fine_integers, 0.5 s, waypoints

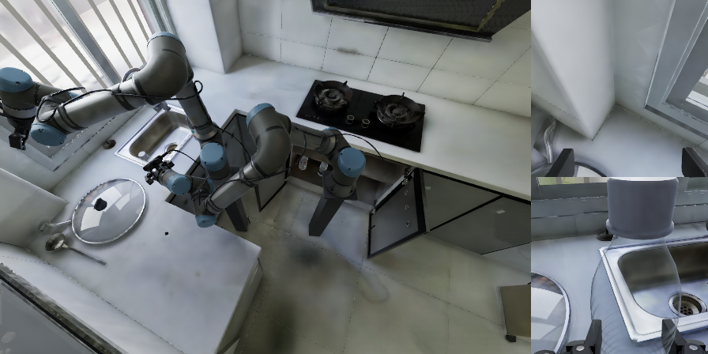R -35 606 867, 52 74 -43, 82 -57 1, 53. L -77 987 1101, -11 63 -77, 98 18 0, 87. Camera -551 0 1698, 51 7 -86, 7 -100 -4
-3518,60645,86707,-20411,-10677,-13002,5337,-7715,98698,110119,-16312,-19491,-5937,8750

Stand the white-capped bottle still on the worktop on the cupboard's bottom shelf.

-13734,47235,87249,-16800,-13972,-10528,1326,-7714,98696,110122,-16316,-19503,-5939,8760
